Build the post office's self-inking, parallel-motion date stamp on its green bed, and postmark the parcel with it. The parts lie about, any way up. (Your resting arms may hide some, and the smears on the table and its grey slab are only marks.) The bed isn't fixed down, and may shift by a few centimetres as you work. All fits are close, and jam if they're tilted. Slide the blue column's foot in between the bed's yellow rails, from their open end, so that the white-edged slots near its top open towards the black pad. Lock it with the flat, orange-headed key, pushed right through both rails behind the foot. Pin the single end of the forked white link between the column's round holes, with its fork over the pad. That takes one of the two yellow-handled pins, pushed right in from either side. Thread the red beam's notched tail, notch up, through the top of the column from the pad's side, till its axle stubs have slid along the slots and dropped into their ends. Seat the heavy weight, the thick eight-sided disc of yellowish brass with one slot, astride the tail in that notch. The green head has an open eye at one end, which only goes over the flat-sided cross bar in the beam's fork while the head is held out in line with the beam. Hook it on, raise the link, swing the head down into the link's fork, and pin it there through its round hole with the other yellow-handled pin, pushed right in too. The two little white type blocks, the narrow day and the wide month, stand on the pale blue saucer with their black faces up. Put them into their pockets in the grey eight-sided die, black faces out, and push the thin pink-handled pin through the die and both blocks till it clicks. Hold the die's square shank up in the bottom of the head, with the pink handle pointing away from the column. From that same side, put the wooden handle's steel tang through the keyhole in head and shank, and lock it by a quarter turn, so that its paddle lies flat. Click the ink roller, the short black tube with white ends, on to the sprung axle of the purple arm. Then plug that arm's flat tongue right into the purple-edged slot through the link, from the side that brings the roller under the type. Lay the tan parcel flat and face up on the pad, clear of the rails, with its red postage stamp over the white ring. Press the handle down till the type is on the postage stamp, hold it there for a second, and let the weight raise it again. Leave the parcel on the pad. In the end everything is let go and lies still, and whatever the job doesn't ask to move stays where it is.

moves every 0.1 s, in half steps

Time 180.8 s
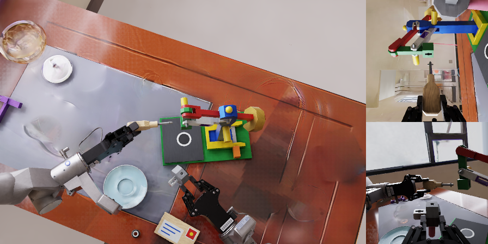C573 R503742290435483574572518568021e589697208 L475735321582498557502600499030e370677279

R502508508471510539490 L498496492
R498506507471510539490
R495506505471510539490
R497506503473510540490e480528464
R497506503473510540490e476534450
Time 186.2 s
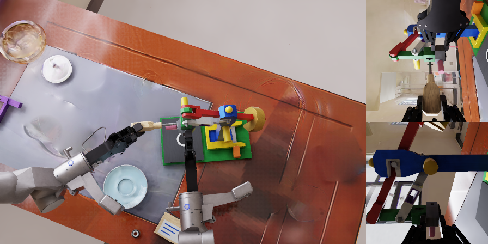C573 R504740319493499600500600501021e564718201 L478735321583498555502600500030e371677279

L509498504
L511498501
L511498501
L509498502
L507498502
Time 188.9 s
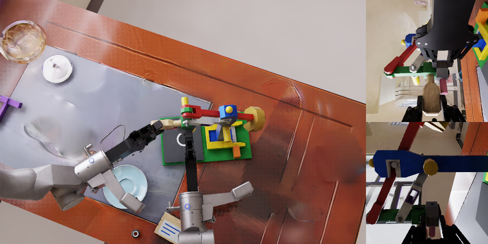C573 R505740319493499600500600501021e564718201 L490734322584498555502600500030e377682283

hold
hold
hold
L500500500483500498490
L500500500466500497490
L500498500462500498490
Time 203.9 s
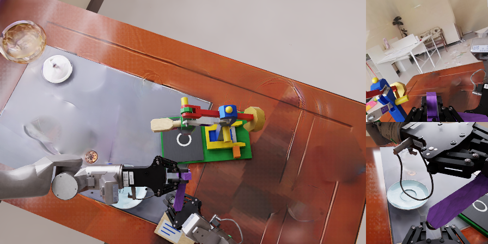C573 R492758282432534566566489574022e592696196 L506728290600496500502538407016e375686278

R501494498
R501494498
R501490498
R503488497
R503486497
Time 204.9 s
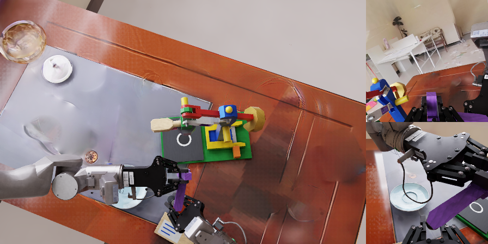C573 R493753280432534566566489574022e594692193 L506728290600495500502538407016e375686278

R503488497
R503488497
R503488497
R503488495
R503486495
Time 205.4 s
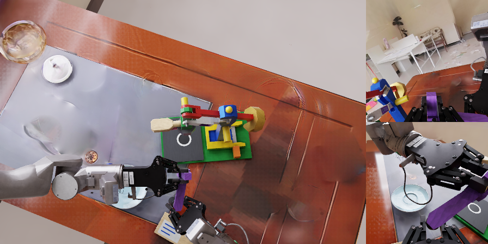C573 R494750279432534566566489574022e595690192 L506728290600495500502538407016e375686278

R503488497
R501490498
R501490498
R501490498
R501492498
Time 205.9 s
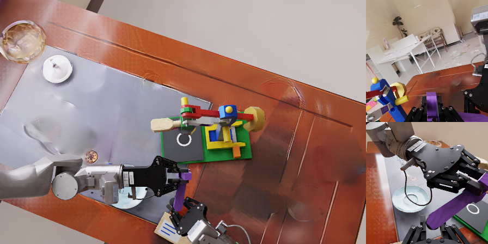C573 R495748278433534566566489574022e596689191 L506728290600495500502538407016e375686278

R499494498
R500496500
R498496501
R498496501
R498496501
R498496501
R498496501
R498496501
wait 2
R500498500500500500514
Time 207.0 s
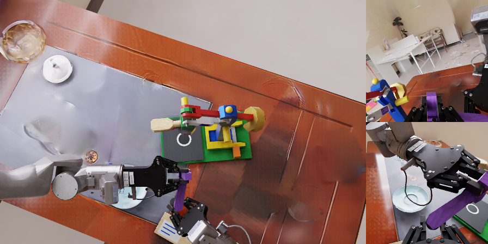C573 R495747278433534566566489574023e596688191 L506727290600495500502538407016e375686278

R500498500500500500508
R500500500500500500505
R502506501 L499496498
R502506501 L499496498
R504506501
R504506501
R504506501
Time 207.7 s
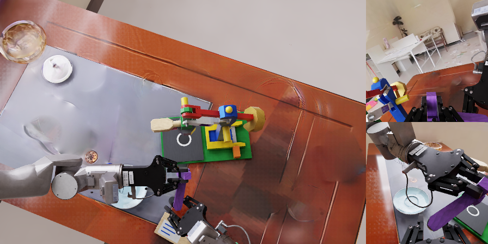C573 R494746278432533565566489574030e596688191 L506728290600496500502538408016e375686278

R504508501
R504508501
R502506501
R502504499
R502504499
R502504499
R502504499
R502504499
R502504499
hold
R515496488
R528488474
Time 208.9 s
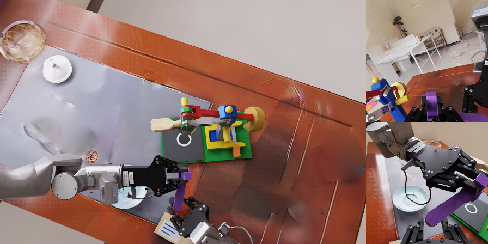C573 R497746277433534566566488574030e597686190 L506728290600495500502538408016e375685279

R531484467 L505502503511506503490
R530484465 L510504508523510508490
R517492479 L517504518539514513490
R504498491 L520504520549518514490
R497498497 L524504527558520518490
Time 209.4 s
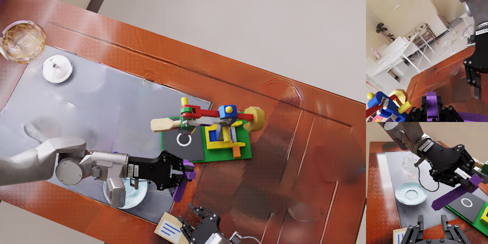C573 R502744272433534566566488574030e600680185 L509730291599508487485563424016e377684282

L529506530565524520490
L532502533570526521490
L532502533570524521490
L529498530560522517490e525498522
L527496524552520515490e524500521
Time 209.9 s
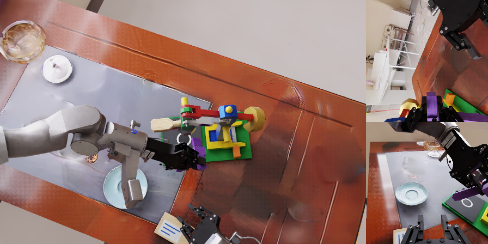C573 R502744272433534566566489574030e600680185 L515733298590538479457588477016e382681289

L522496519540514510490
L518494514531512506490
L510496508516506504490
L507496502
hold
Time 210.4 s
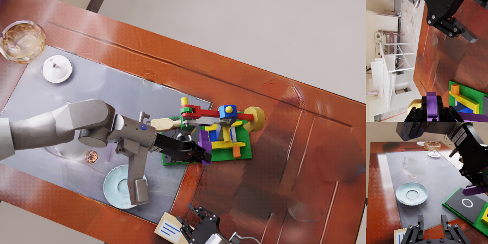C573 R502744272432534566566489574030e600680185 L517733300587546481452588496016e385681291

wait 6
L501498504
L504498507501500498490
L505498511
L505496511499498496490
L502496508
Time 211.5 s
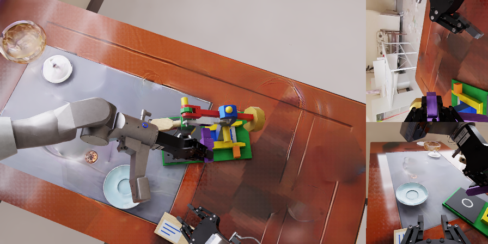C573 R502744272432534566566489574030e600680185 L519732301588545481454589496016e386681292

hold
hold
hold
L500500506
L500500508
L500498508
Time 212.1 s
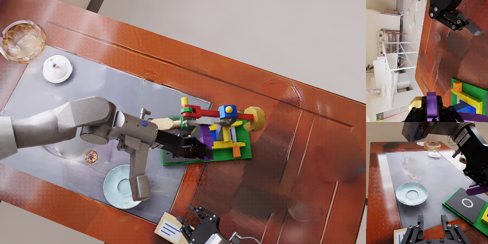C573 R502744272432534566566489574030e600680185 L518733302588544481454589495016e386681292

L500496508
L500498508
L502498508
L501498510
L499498513
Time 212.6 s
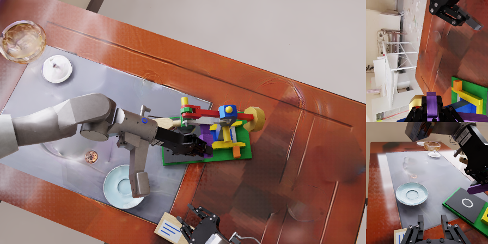C573 R502744272432534566566489574030e600680185 L518732304588544481454589495016e386681292

L500498515
L500498516
L498498517
L498498517
L500500516
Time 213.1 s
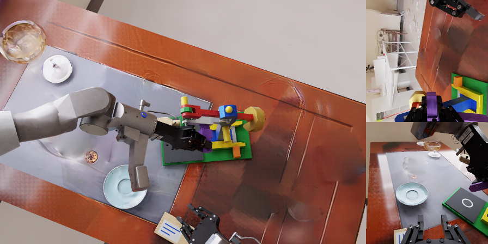C573 R502744272432534566566489574030e600680185 L518732307588544481454589495016e387681293

L501500518
L498500517
L498500517
L500500500500500500490
hold
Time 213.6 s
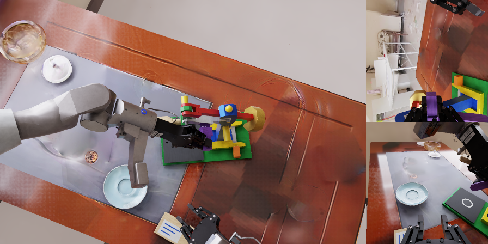C573 R502744272432534566566489574030e600680185 L518732308588544480455589495016e388681293

hold
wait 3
L499500504
L498500507
L499500511
L499500513
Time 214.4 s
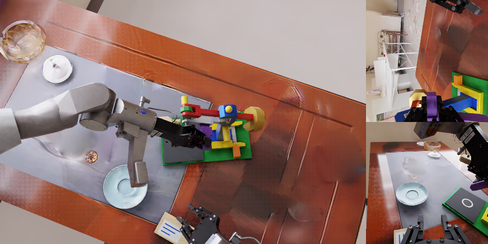C573 R502744272432534566566489574030e600680185 L518732309588544480454589496016e388681293

L499500513
L501500510
L501500510
L499500511
L500500508
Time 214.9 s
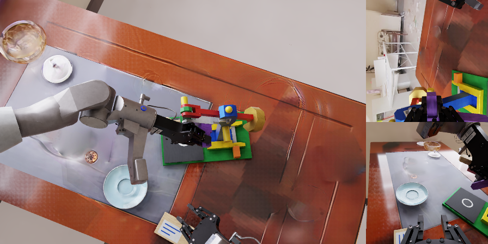C573 R502744272432534566566489574030e600680185 L518732310588544480454589496016e388681293

L500498506
L500498506
L500500506
L499500504
L501500504
L501500504
L499500504
L499500504
L501500504
L501500504
L499500504
L499500504
L501500504
L501500504
L499500504
L499500504
L501500504
L501500504
L499500504
L499500504
L501500504
L501500504
L499500504
L499500504
L501500504499500502514
L501500504499500502508
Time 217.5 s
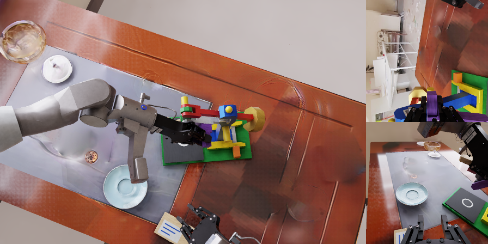C573 R502744272432534566566489574030e600680185 L518732311587544480454589495021e388681294

L501498504500500500505
hold
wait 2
L483490505
L465482507
L452486505495494503500
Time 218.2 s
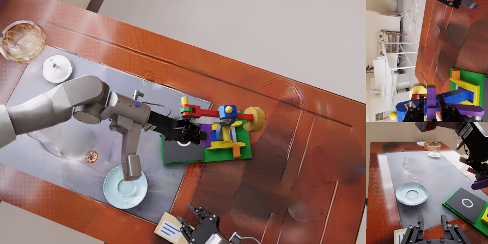C573 R502744272432534566566489574030e600680185 L513730312587544480454588494024e385679292

L446492492487492507500
L445528457471482522540
L446562428455472533540
L444578399444470538534
L439582396438468541515
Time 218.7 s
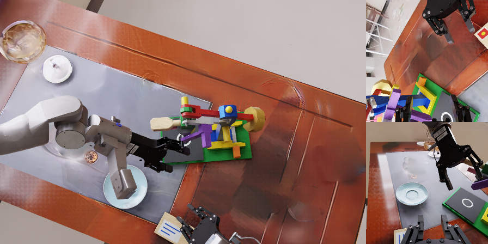C573 R502744272432534566566489574030e600680185 L499742298579558481441565453067e375675285

L438582392438468541506
L439582394438466541500e479512468
L445576401444470538500e485518473
L452566411451472534500
L464550433462478527500
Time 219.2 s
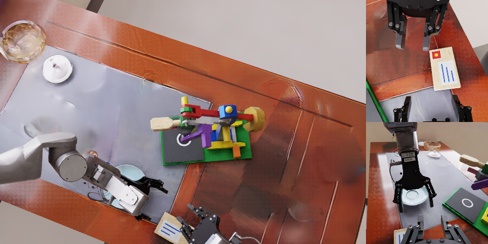C573 R502744272432534566566489574030e600680185 L486760275564570469447512416070e371677280

L471538446470486518500
L484520471484494510500
L493508487495498503500
hold
hold
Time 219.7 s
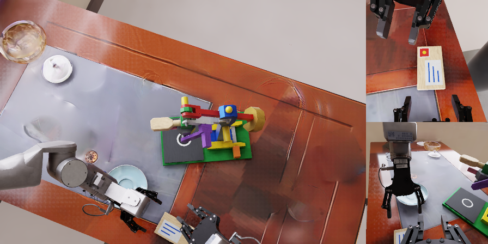C573 R502744272432534566566489574030e600680185 L483764270562571465451500413070e371678279

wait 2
L510510491
L523522486
L526528483
L526526483502502499500
L521524486
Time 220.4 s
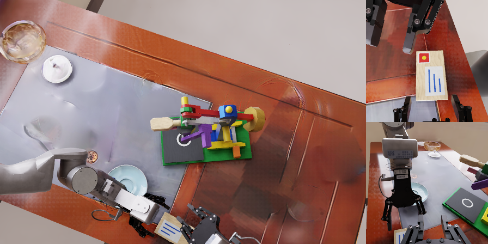C573 R502744272432534566566489574030e600680185 L488769267562571466451501413070e375683280

L517520487
L514520490
L514518490
L511514493
L507510496
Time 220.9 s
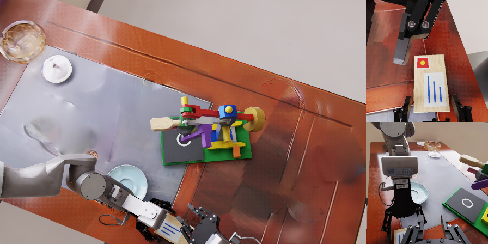C573 R502744272432534566566489574030e600680185 L492773265562571466451501413070e378687281

L502506499500500500477
L500504500500500500477
L500502500500500500485
L500502500500500500487
L500502500501500502487
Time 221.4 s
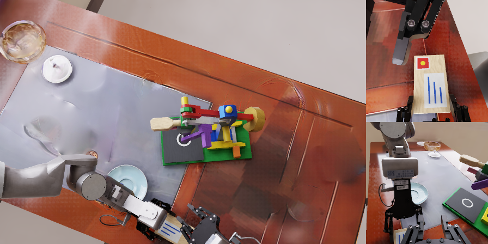C573 R502744272432534566566489574030e600680185 L492773265562570465451501413060e378687281

L500502500501500502487
hold
hold
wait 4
L498484501
L498466501
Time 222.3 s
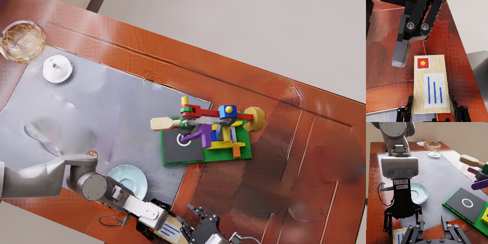C573 R502744272432534566566489574030e600680185 L492771264561571466451500413060e378686281

L501450518499496498490
L501444535501490498490
L496452569501480498490
L496460594501472498490
L493472620502466499490
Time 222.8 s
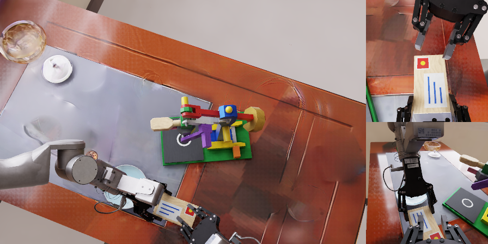C573 R502744272432534566566489574030e600680185 L491761279566571475466499406060e373680280

L490478627502462499490
L489496631504462499490
L488508627502464499490e502514493
L490518612502466499490e507522494
L495520597501470498490
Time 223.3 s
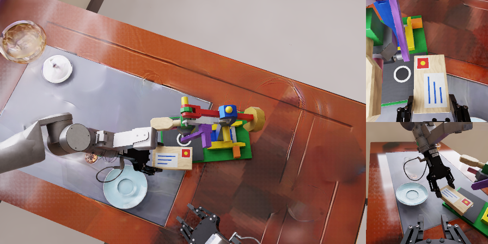C573 R502744272432534566566489574030e600680185 L488762310571571499498500400060e373681279

L496518569499478498490
L496512557500484500490
L499504529500492500490
L501498512
L503496503
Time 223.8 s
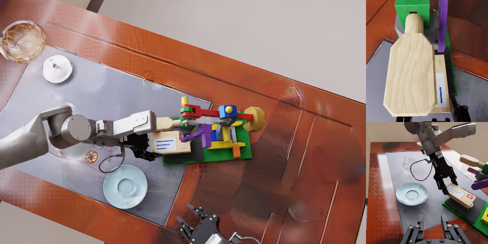C573 R502744272432534566566489574030e600680185 L487765319570571505507500400060e375683280

L505496503
L505496503
L502496501
L501496504
L503496503
L502496501
L502496501
L502496501
L502496501
L502496501
L502496501
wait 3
L500504500
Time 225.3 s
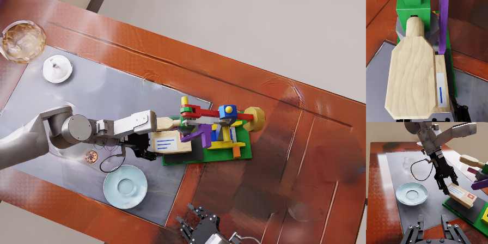C573 R502744272432534566566489574030e600680185 L487764319571571505507500400060e375683280

L501510502
L500512500
L501516498
L501518498502502499490
L499514498
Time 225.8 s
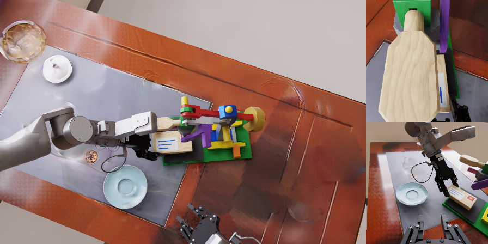C573 R502744272432534566566489574030e600680185 L488767319571570506507501400060e376685280

L499514498
L501514498
L499514498
L498514499
L499510498
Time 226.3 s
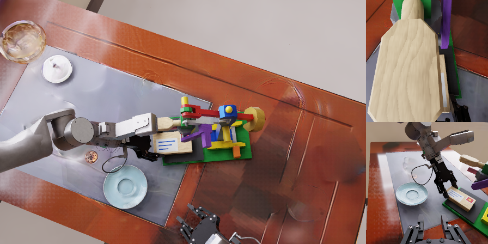C573 R502744272432534566566489574030e600680185 L488769319571570506507501400060e376686280

L499506496
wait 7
L500500500
hold
hold
hold
L500500500500500500514
L500500500500500500512
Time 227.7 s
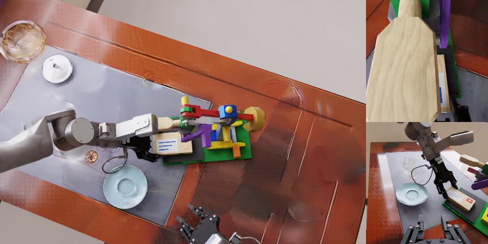C573 R502744272432534566566489574030e600680185 L488769319571570506507501400065e376686280

L500500500500500500509
hold
hold
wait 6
L487486499
L473472499
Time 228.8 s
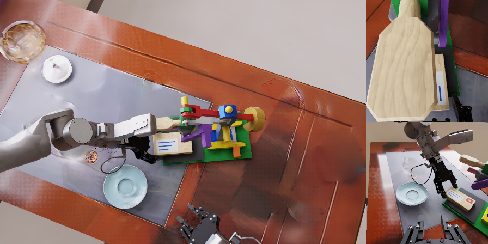C573 R502744272432534566566489574030e600680185 L486768319571570506507501400070e375684279

L462460498
L458454497
L453438496500500500460
L451424496500500500460
L459412501502500499460
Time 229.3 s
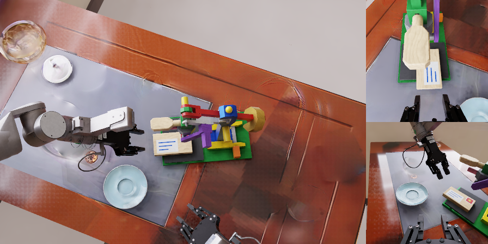C573 R502744272432534566566489574030e600680185 L475753318571570505507501400032e366671275

L466408503502500499470
L485402504501500502482
L498402507501500502493
L537412513
L563432520501500502500
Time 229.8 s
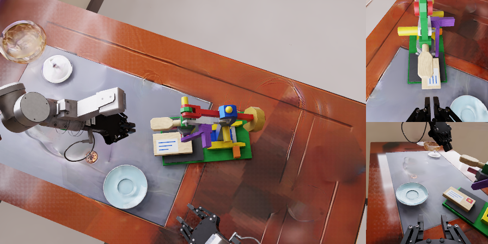C573 R502744272432534566566489574030e600680185 L476732320569572505508500400005e363664273

L589456516
L595474516
L578490512500500500500e555564543
L559494511e548552533
L532498504
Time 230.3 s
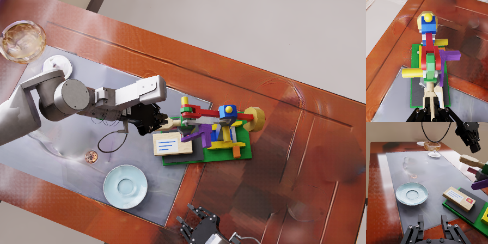C573 R502744272432534566566489574030e600680185 L494727323569572505507500400005e374676283

L511500501
hold
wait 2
L503514503
L503530503
L496544499
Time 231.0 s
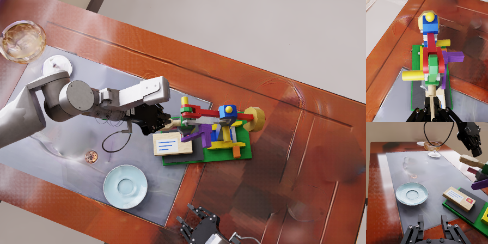C573 R502744272432534566566489574030e600680185 L495731324570572506507501400005e375678284

L489548497
L484550496
L482554496
L486556495
L491556496
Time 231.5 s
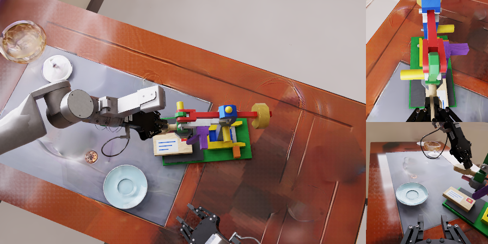C573 R502744272432534566566489574030e600680185 L492742324570571506507501400005e375680282

L497554495
L501554496
L505550495
L507548496e513528494
L507538496e513526494
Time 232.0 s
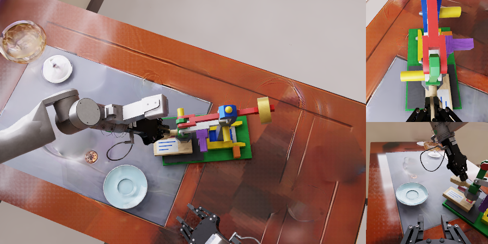C573 R502744272432534566566489574030e600680185 L494753324569572506507501400005e377685282

L507532496
L503518497
L500510494
L499506496
L499506496
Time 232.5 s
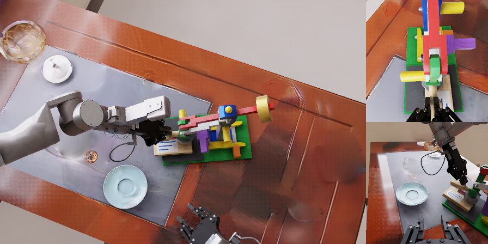C573 R502744272432534566566489574030e600680185 L495756324570572506508501400005e379687282

L498506494
L498504494
L498504494
L497504497
L497504497
L499504496
L499504496
L497504497
L497504497
L499504496
L499504496
L497504497
L497504497
L499504496
L499504496
L497504497
L497504497
L499504496
L497504497
L497504497
L499504496
L499504496
L497508497
L497508497
L497508497
L497506495
L497518495
L498522494
